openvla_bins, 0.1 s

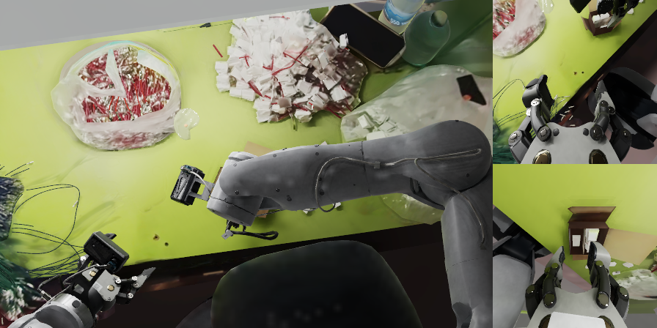R -7 76 1237, 0 16 99, 36 -92 14, 44. L -210 166 1165, 46 -51 73, 80 59 -9, 82. Camera 1277, 0 -16 -99

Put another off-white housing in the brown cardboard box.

132 125 123 128 126 117 76 128 128 128 128 128 128 174
